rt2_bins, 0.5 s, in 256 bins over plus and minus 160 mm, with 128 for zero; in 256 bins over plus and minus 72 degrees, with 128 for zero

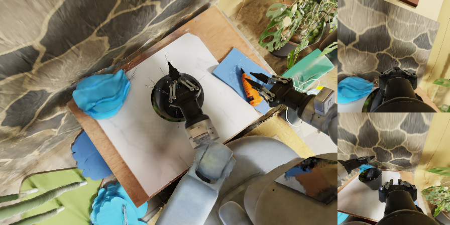R 326 -155 192, 83 24 -51, 26 -97 -3, 21. L 470 33 238, 98 -15 -10, -13 -98 16, 0. Camera 244 174 1008, 14 -9 -99, -53 -85 0

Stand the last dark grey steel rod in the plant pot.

0 128 128 128 128 128 128 200 125 126 82 128 129 127 255
